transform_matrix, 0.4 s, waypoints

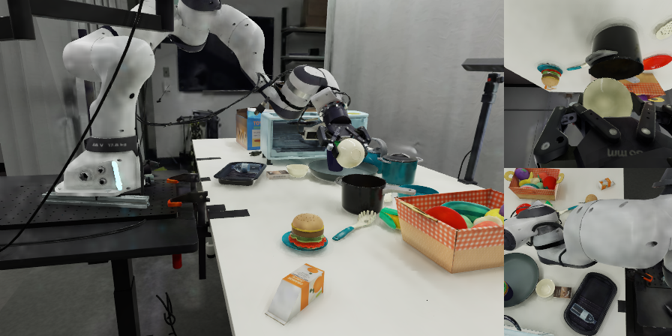R 616 -145 149, -5 -80 -60, 100 -4 -4, 81. Camera 155 -952 348, 22 94 -25, 97 -22 0
matrix: -0.010 0.999 -0.053 0.616 0.603 -0.036 -0.797 -0.145 -0.798 -0.040 -0.602 0.149; gripper: 0.081

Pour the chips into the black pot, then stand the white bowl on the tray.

matrix: -0.021 0.999 -0.050 0.573 0.800 -0.013 -0.600 -0.092 -0.599 -0.053 -0.799 0.149; gripper: 0.042
